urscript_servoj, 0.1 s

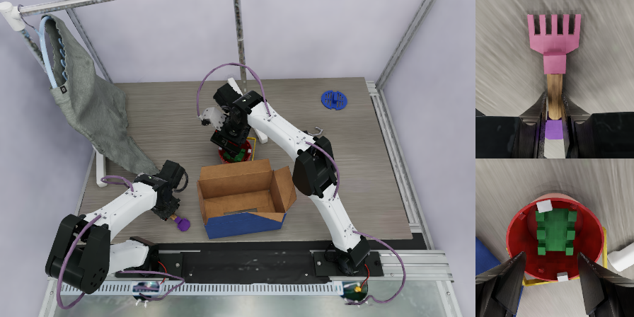R joints 41 137 133 -69 -10 -26, 372 38 100, 12 32 -94, 93 -36 0, 60. L joints -21 69 31 -47 -19 -75, 166 262 16, 20 27 -94, 81 -59 1, 14. Camera -175 17 950, 51 1 -86, -1 -100 -2
servoj([0.7232, 2.3857, 2.3206, -1.1985, -0.1689, -0.4590]) # right
rq_move(80) # right
servoj([-0.3721, 1.1985, 0.5461, -0.8203, -0.3349, -1.3064]) # left
rq_move(214) # left

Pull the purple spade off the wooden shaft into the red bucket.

servoj([0.7213, 2.3508, 2.3373, -1.1824, -0.1640, -0.4551]) # right
rq_move(255) # left
